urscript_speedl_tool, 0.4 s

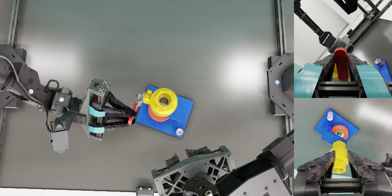R 85 583 -24, -10 95 30, -95 0 -32, 21. L -30 606 62, 97 -2 -22, -14 75 -65, 19. Camera 811, 1 98 18, 100 -1 0

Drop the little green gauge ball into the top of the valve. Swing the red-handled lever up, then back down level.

speedl(in_tool([0.000, 0.000, 0.000, 0.00, 0.00, 0.00]), a=5) # right
rq_move(171) # right
speedl(in_tool([-0.009, 0.068, 0.001, 0.02, 0.00, 0.70]), a=5) # left
rq_move(235) # left
